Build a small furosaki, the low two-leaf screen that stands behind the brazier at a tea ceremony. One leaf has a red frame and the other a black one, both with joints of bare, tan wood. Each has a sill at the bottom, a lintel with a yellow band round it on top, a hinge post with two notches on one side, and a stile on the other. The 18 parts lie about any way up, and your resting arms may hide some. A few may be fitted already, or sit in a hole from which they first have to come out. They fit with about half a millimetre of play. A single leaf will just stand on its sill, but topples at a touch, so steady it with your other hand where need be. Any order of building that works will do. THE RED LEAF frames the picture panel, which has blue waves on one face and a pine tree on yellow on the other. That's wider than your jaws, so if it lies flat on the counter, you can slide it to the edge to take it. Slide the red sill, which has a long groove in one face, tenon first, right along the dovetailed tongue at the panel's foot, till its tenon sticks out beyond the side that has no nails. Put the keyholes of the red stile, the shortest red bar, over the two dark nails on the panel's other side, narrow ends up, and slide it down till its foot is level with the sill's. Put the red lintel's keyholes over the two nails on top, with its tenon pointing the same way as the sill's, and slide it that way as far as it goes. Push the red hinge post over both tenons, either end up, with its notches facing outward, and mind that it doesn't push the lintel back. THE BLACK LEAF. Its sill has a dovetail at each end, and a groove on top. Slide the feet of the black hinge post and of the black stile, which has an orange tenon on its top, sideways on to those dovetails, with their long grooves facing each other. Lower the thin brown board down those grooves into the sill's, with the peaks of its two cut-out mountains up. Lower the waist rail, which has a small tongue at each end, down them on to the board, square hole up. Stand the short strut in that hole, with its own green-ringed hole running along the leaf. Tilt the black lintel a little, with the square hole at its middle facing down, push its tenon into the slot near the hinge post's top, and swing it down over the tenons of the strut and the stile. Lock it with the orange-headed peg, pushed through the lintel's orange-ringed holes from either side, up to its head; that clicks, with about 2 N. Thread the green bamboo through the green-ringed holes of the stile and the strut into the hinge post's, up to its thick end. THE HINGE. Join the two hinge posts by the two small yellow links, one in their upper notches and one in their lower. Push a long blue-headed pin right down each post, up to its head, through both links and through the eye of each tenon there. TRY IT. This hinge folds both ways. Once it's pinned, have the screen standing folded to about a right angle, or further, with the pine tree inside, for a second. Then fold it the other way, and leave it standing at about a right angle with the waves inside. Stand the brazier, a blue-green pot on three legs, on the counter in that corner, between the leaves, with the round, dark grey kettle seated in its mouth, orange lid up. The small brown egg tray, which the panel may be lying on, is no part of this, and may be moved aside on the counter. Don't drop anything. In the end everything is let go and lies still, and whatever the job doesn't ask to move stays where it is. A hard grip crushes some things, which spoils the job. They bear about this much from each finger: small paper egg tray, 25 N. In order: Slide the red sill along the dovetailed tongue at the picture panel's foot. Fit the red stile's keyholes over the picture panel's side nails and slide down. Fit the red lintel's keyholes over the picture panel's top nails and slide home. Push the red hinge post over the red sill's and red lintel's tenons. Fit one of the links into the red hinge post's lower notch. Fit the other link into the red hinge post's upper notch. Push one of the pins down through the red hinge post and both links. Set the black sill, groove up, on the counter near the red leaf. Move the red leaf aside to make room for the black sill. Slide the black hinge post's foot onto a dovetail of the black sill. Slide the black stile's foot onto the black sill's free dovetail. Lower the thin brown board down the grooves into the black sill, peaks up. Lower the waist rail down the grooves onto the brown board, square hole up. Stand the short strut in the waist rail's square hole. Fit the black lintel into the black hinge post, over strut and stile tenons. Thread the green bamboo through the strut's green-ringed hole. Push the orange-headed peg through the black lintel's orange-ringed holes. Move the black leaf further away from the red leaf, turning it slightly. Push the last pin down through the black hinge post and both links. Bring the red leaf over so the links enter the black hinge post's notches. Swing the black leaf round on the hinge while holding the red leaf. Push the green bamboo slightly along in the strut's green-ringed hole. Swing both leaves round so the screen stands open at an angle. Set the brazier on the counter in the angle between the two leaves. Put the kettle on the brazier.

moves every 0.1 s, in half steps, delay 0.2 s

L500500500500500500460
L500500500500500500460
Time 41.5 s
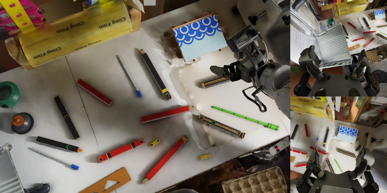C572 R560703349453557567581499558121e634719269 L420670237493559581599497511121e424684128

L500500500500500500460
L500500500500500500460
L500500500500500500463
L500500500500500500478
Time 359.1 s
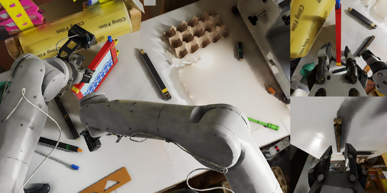C572 R490757313525596513457498590039e542661284 L460724347526586544585502447035e434659242

R510496508502502500500e506494501
R542488532506510499500e525480506
R588476566511522498500e553464510
R632464588514534501500e583448512
R667458590516542503500e611438508
R693460573513548505500e633436499
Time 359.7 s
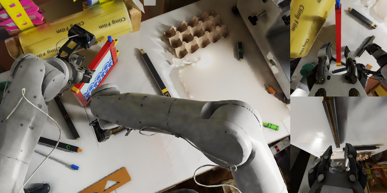C572 R502754321527595516467494594039e549657285 L460724347526586544585502447035e434659242

R703470545510552510500e648442488
R699484509505552515500e659452474
R678500474500550520500e662468462
R641518445496544526500e657486455
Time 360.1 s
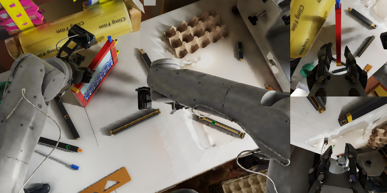C572 R539747333527595515500485599039e574646284 L460724347526586544585502447035e434659242

R603532424494538529500e644502452
R564538416492530529500e625516454
R530534419492522527500e601524461
R508526434493516523500e574524469
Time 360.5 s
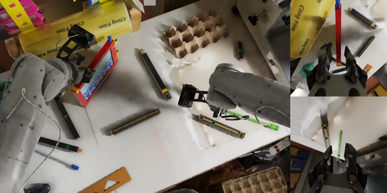C572 R566752322514599506531490594039e603643276 L460724347526586544585502447035e434659242

R501516459495510515500e545516481
R499506485499504506500e518508494
hold
hold
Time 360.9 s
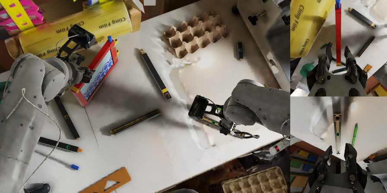C572 R568756311501600501541498591039e616646271 L460724347526586544585502447035e434659242

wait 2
R498516500
R498528500
R499532494
R499526496
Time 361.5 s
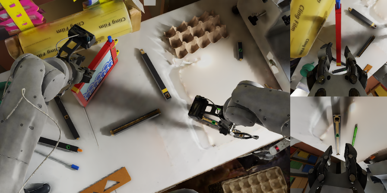C572 R568758311501600502542498591039e616647271 L460724347526586544585502447035e434659242

R499516496
R500514498
R500514500
R500516500
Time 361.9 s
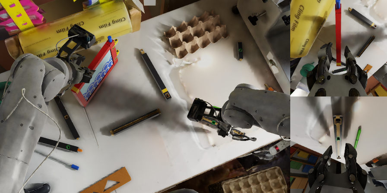C572 R568762311501600502542498591039e615649274 L460724347526586544585502447035e434659242

R500516500
R500514500
R500512500
R500506502500500502467
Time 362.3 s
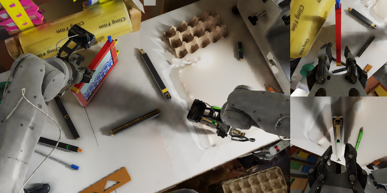C572 R568765311501600502542498591039e615650275 L460724347526586544585502447035e434659242

R500502500500500502467
R500502500500500500479
R500502500500500500488
R500502500500500500488
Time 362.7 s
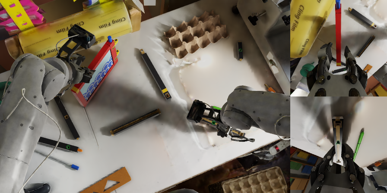C572 R568766311500600502541498591019e615650276 L460724347526586544585502447035e434659242

R500502500500500500488
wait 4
R500470500
R500440500
R499452504
R499482504
hold
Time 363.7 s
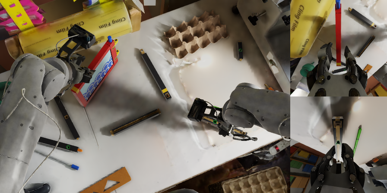C572 R568760311500600501541499591019e616648273 L460724347526586544585502447035e434659242

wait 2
R487494512505496505490e504502499
R449478546518484520490e513510499
R398448584537470539490e525520497
R360410604548460552490e534528495
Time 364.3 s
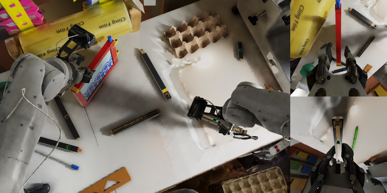C572 R565758313497600505539497592019e617648272 L460724347526586544585502447035e434659242

R346374597553452559490e538534494
R356350577553452559490e539536492
R383344550548458552490e537534492
R416366529538466539490e528530492
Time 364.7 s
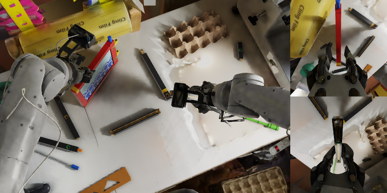C572 R538739331457585530514474595019e623653271 L460724347526586544585502447035e434659242

R452412512523480526490e517520496
R483462504510494510490e509508498
R498490502
hold
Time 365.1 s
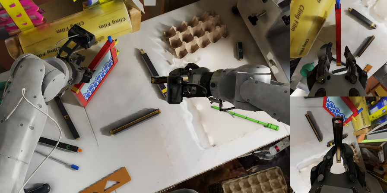C572 R523717337432564536503454589019e628658270 L460724347526586544585502447035e434659242

hold
hold
L507496497499500496500e498498498
L530488492499498487500e499494496
L556476486497496477500e497488493
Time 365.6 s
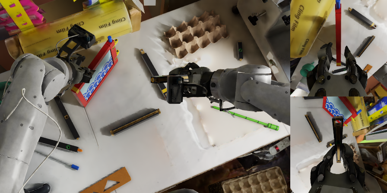C572 R523716337432564536503453588019e628658270 L461724347527586544585501447035e434659242

L585462478493494468500e498484489
L599452471490492461500e499480487
L607444462487494456500e497476485
L606438456485494456500e498476483
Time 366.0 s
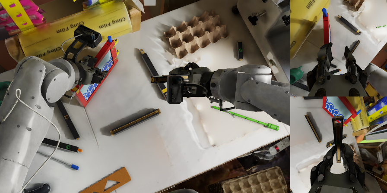C572 R523716337432564536503453588019e628658270 L474718343541581542585482451035e434657241

L601438452482494459500e498476483
L593440451481494463500e499478485
L575448455482496469500e499482485
L555458465487498477500e498486489
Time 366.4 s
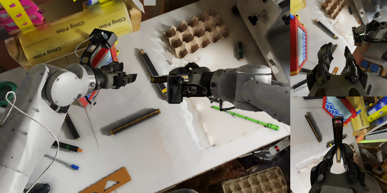C572 R523716337432563536503453588019e628658270 L495706334563569535577451460035e433653238

L531474478491498486500e499492494
L512490492e500496498
L502498498
hold
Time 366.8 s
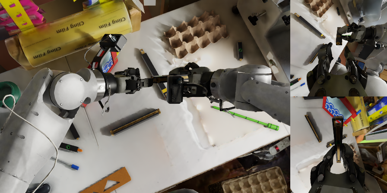C572 R523716337432563536503453588019e628658270 L505699328572562531570436466035e433650236

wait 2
L506504501500502500508
L511508505500502500508
L513512505500500500505
L513514505
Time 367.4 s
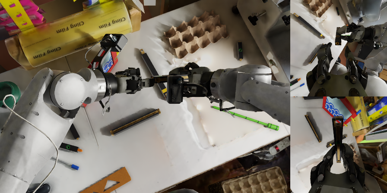C572 R523716337432563536503453588019e628658270 L506699328572562531569436466040e433650236

L511512505
L511514505
L509510506
L507510506
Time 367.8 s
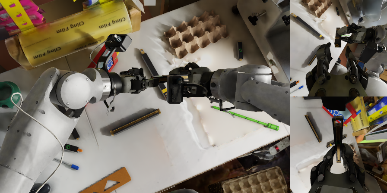C572 R523716337432563536503453588019e628658270 L508701329572562531569436466042e435651237

L505508503
L505508503
L507508504
L507510504
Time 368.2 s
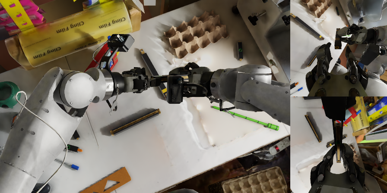C572 R523716337432563536503453588019e628658270 L509702330572562531569436466042e435652238

L507508506
L507508506
L507508504
L507508504
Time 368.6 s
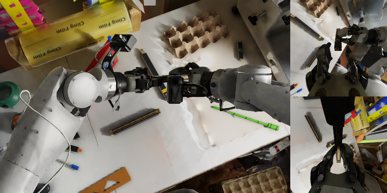C572 R523716337432563536503453588019e628658270 L511704330572562531569436466042e436652239

L507508504
L505508503
L502504502500500500467
L502502502500500500467
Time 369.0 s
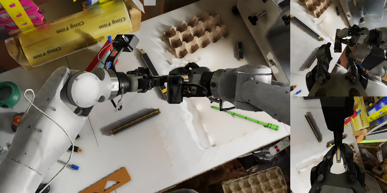C572 R523716337432563536503453588019e628658270 L512705331572562531569436466042e437652240

L502502502500500500479
L504500501500502498486
L504500501500502498486
L502500500500500500486
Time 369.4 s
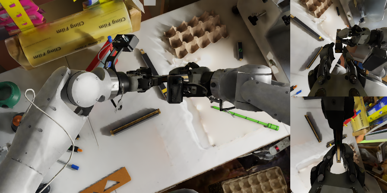C572 R523716337432563536503453588019e629658269 L512705331572562531569436466024e437653240

hold
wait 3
R498500500500498502514
R498500500500498502514
R500500500498500500511
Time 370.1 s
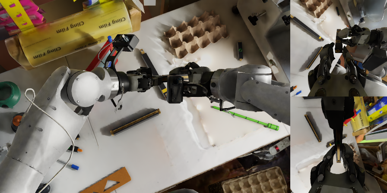C572 R523716337432563536503453588020e629658270 L512705331572562531569436466024e437653240

hold
hold
hold
hold
